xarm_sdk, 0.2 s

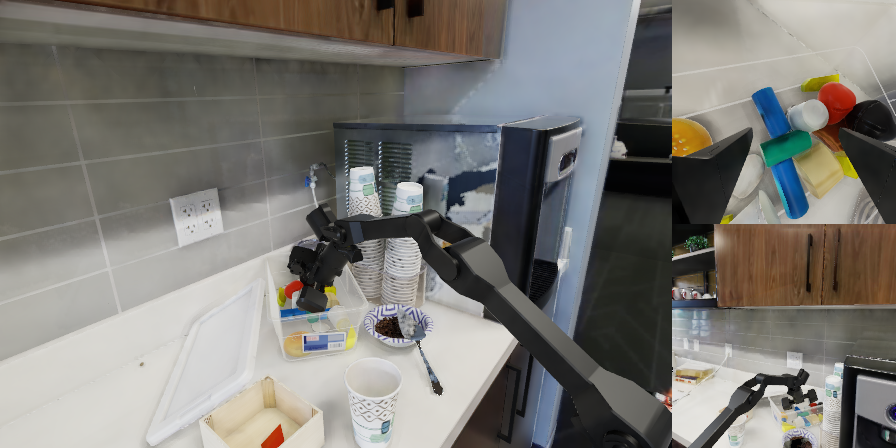R 640 -92 70, 62 5 -78, 47 -82 32, 81. Camera 43 453 513, 64 -70 -32, -75 -66 -4
arm.set_servo_cartesian([639.6, -92.4, 70.4, 157.8, -32.1, 41.9])
arm.set_gripper_position(798)

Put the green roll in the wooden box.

arm.set_servo_cartesian([639.7, -94.8, 57.5, 158.3, -32.1, 43.0])
arm.set_gripper_position(795)
